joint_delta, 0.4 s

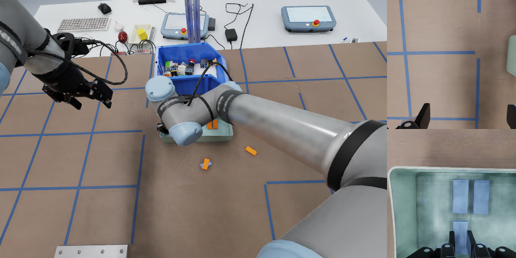R joints 121 -52 88 -126 -91 30, 517 87 24, -1 0 -100, -1 -100 0, 18. L joints -84 -92 -100 -79 90 7, 509 294 275, 0 0 -100, -2 -100 0, 89. Camera 226 -14 696, 42 4 -91, -2 -100 -5

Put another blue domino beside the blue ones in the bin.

R500499500499500500513 L500500500500500500501
